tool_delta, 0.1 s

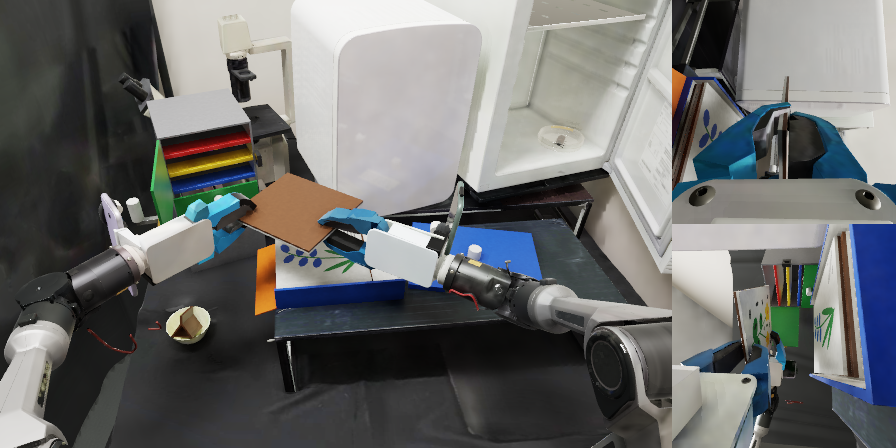R -17 455 587, -87 -4 50, -3 100 3, 9. L -145 455 635, 60 3 80, 2 -100 2, 5. Camera 744, 0 61 79, 100 1 0

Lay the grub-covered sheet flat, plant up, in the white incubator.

R500500500500500500491 L500500500500500500495
